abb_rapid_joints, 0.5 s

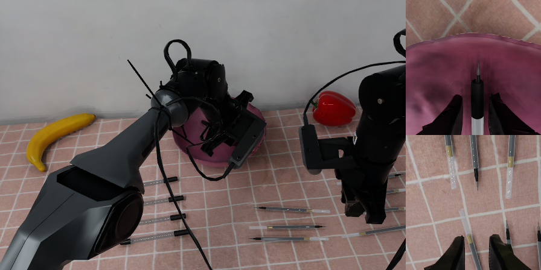R joints 20 106 -71 0 59 -65, 323 -182 80, -1 -1 -100, 99 -10 -1, 17. L joints -27 154 -146 -9 64 107, 518 -18 39, 27 -29 -92, -67 63 -40, 19. Camera 22 23 557, 70 4 -71, -1 -100 -7
T_ROB_R: MoveAbsJ [19.6,105.5,-70.9,-0.2,59.3,-64.6], vmax, fine, tool0;
T_ROB_R: g_MoveTo 17.2;
T_ROB_L: MoveAbsJ [-27.1,153.6,-146.4,-8.7,63.9,106.8], vmax, fine, tool0;
T_ROB_L: g_MoveTo 19.3;

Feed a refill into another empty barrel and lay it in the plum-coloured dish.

T_ROB_R: MoveAbsJ [21.9,105.5,-74.3,-0.3,61.2,-61.9], vmax, fine, tool0;
T_ROB_R: g_MoveTo 17.5;
T_ROB_L: MoveAbsJ [-25.0,141.8,-132.2,-7.8,63.5,101.7], vmax, fine, tool0;
T_ROB_L: g_MoveTo 20.4;
